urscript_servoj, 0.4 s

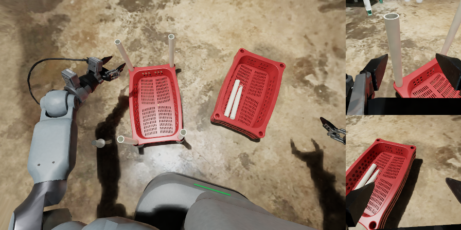R joints -106 43 56 127 48 -33 -5, 417 -329 373, 79 22 -58, 27 -96 -1, 101. L joints 89 -47 -59 -81 -35 5 41, 464 542 305, 90 -22 -38, -24 -97 0, 70. Camera 156 204 903, 22 6 -97, 26 -97 0
servoj([-1.8416, 0.7425, 0.9713, 2.2143, 0.8423, -0.5800, -0.0933]) # right
rq_move(0) # right
servoj([1.5488, -0.8236, -1.0358, -1.4152, -0.6069, 0.0892, 0.7104]) # left
rq_move(79) # left

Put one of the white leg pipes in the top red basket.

servoj([1.4880, -0.8119, -1.0022, -1.3260, -0.6067, 0.0407, 0.7385]) # left
